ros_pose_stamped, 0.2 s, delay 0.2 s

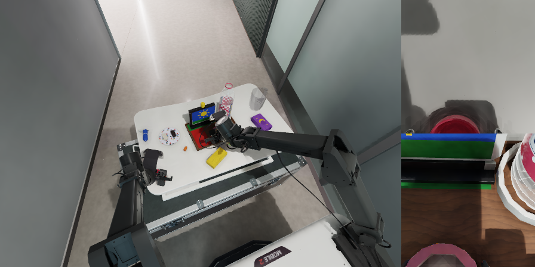R 551 -32 36, 73 2 -68, 3 -100 0, 38. L 463 282 13, 42 -25 -87, -51 -86 0, 49. Camera 142 209 709, 52 -20 -83, -37 -93 0
right_pose: {position: {x: 0.5505, y: -0.0323, z: 0.0355}, orientation: {x: -0.917, y: -0.015, z: -0.398, w: 0.006}}
right_gripper: {position: 0.0381}
left_pose: {position: {x: 0.4628, y: 0.2820, z: 0.0127}, orientation: {x: 0.933, y: -0.257, z: 0.244, w: 0.065}}
left_gripper: {position: 0.0486}

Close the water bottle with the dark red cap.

right_pose: {position: {x: 0.5485, y: -0.0324, z: 0.0334}, orientation: {x: -0.921, y: -0.017, z: -0.389, w: 0.007}}
right_gripper: {position: 0.0000}
left_pose: {position: {x: 0.4636, y: 0.2816, z: 0.0128}, orientation: {x: 0.933, y: -0.256, z: 0.245, w: 0.064}}
left_gripper: {position: 0.0454}
